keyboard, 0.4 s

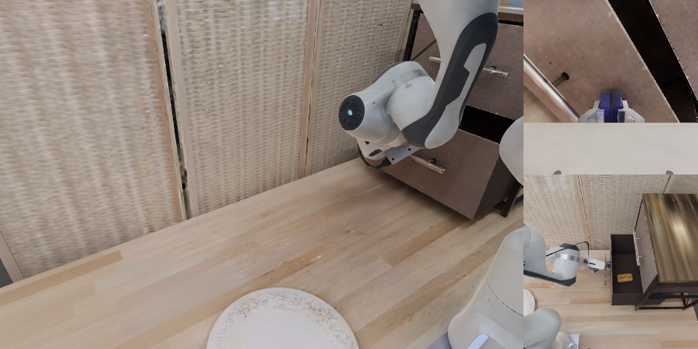R 398 376 795, 75 42 51, 61 -74 -29, 0. Camera 567, 0 52 85, 100 0 0

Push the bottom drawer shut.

> d34 w22
